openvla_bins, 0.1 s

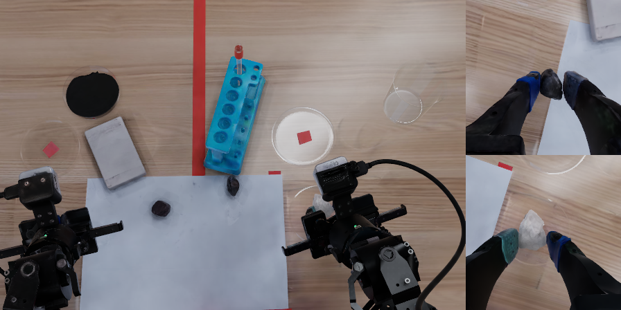R 128 76 853, -18 -24 95, 94 -32 10, 26. L -232 90 854, -12 -24 96, 97 -22 6, 21. Camera 899, 0 -30 -95

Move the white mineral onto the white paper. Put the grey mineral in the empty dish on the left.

128 128 128 128 128 128 0 128 128 128 128 128 128 0
